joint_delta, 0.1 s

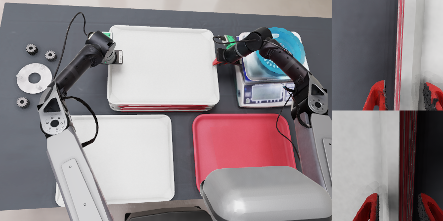R joints 33 167 -135 6 -70 34, 622 -153 128, 9 26 -96, -4 -96 -27, 24. L joints -33 154 -120 14 69 -36, 635 289 128, 27 -1 -96, -3 -100 0, 24. Camera 183 206 1010, 27 -14 -95, -7 -99 13

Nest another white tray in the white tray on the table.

R498505494503500496501 L502499503501497502501
